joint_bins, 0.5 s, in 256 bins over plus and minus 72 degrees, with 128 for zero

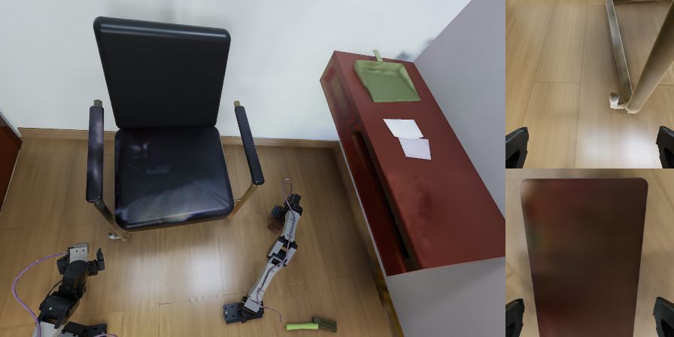R joints -32 140 124 -65 1 4, 437 -623 55, 13 -9 -99, -59 -81 0, 89. L joints -22 52 59 -45 -20 -14, 277 301 291, 82 4 -58, 4 -100 -1, 90. Camera 6 -2 1460, 46 -30 -84, -15 -95 26

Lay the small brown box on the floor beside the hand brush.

128 128 121 135 128 128 255 128 128 128 128 128 128 255
